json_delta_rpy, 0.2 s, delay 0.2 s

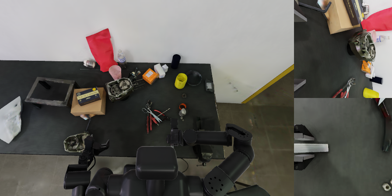R 261 -138 16, 1 -5 -100, -4 -100 5, 31. L 260 334 137, 79 -21 -58, -27 -96 -2, 107. Camera 61 30 1219, 41 1 -91, 2 -100 0

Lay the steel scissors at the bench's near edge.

{"right": {"position": {"x": -1.0, "y": -0.3, "z": 7.2}, "grip": 0.32}}
